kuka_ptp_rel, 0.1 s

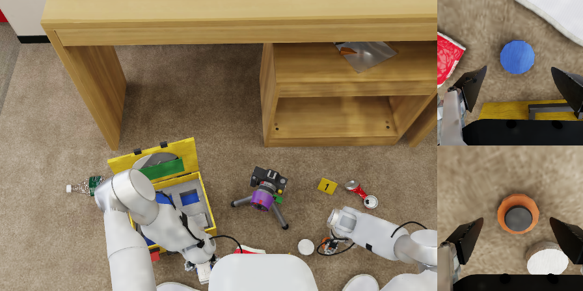R joints -3 42 -82 69 -144 29 23, 376 -363 22, 1 0 -100, -92 39 -1, 81. L joints 156 74 -57 -99 6 13 26, 270 127 87, 1 1 -100, -19 98 0, 82. Camera -8 50 1581, 47 1 -88, 0 -100 -1

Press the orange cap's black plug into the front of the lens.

R: PTP_REL {A1 0.12, A2 -0.07, A3 0.01, A4 0.09, A5 -0.07, A6 0.09, A7 0.07}
R: GRIP(40.5)
L: GRIP(81.7)
